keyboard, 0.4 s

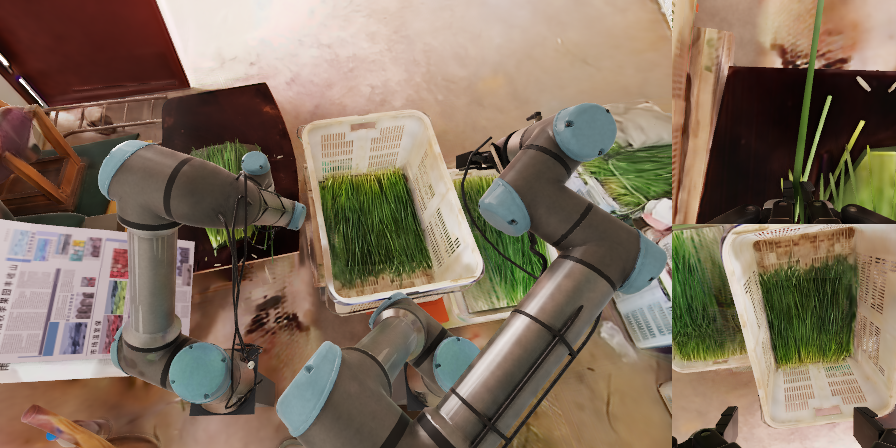R 323 642 481, -4 88 47, -100 -3 -3, 88. L -213 1161 643, -1 100 0, -97 -1 -25, 8. Camera 1248, 2 88 47, 100 -2 0

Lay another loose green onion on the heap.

L> a2 w1
